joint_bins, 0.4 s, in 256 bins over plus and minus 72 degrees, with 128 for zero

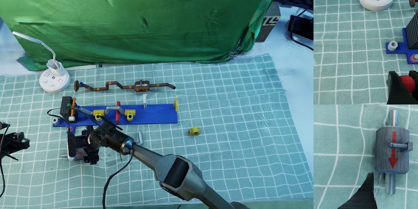R joints 59 140 -127 18 55 -51, 267 227 56, 0 48 -88, 98 16 9, 70. L joints 42 67 -51 -39 52 61, 284 422 192, 65 0 -76, 0 -100 0, 18. Camera 48 -27 902, 43 -3 -90, -3 -100 2

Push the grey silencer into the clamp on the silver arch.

129 129 126 128 128 131 183 128 128 128 128 128 128 6
